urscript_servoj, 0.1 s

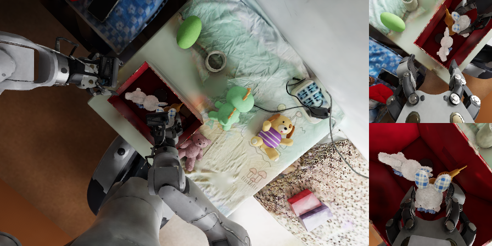R joints -59 -74 19 -106 -70 37 59, 336 94 79, 53 39 -75, 60 -80 0, 78. L joints 29 -7 -19 -108 25 -41 -29, 379 278 199, 24 -56 -80, -92 -39 0, 78. Camera 462 99 810, -15 -10 -98, 52 -85 1
servoj([-1.0333, -1.2839, 0.3329, -1.8451, -1.2290, 0.6427, 1.0323]) # right
rq_move(90) # right
servoj([0.5050, -0.1271, -0.3378, -1.8788, 0.4339, -0.7072, -0.5134]) # left
rq_move(89) # left

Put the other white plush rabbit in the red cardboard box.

servoj([-0.9624, -1.2696, 0.3687, -1.9484, -1.2296, 0.6609, 1.2145]) # right
rq_move(88) # right
rq_move(88) # left
